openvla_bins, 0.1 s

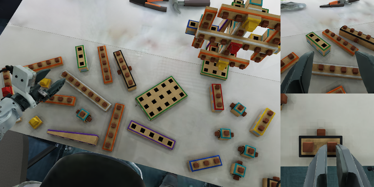R 417 271 578, 13 -11 99, 97 23 -10, 13. L -252 -51 608, 50 -62 60, 85 48 -21, 55. Camera 687, 0 -38 -92

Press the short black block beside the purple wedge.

128 128 128 128 128 128 0 128 128 128 128 128 128 171
